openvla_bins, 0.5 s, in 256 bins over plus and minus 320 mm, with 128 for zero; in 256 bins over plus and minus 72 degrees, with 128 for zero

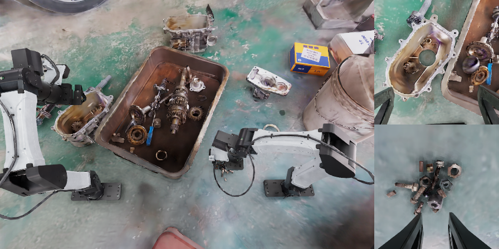R 183 163 905, -4 45 89, 6 -89 45, 31. L -419 -94 755, 2 3 100, 100 -1 -2, 98. Camera 928, 0 -47 -88

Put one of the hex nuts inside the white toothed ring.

128 130 133 127 131 127 77 128 128 128 128 128 128 255
